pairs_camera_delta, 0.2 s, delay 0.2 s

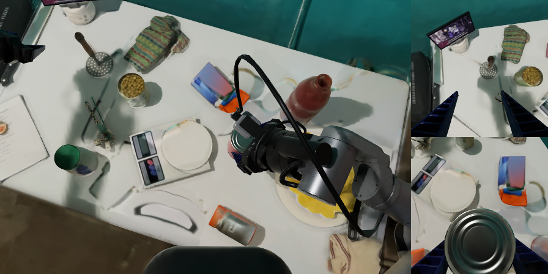R 93 10 791, -46 -15 88, 61 -77 18, 75. L -396 -215 722, 26 -36 90, 91 41 -10, 72. Camera 910, 0 -23 -97

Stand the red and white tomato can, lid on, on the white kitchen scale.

R: position x=-52 y=+5 z=-5 rotation rx=+0.0 ry=+0.5 rz=+1.0 grip=-41 | L: position x=+0 y=+0 z=+0 rotation rx=+0.0 ry=-0.1 rz=+0.0 grip=+1
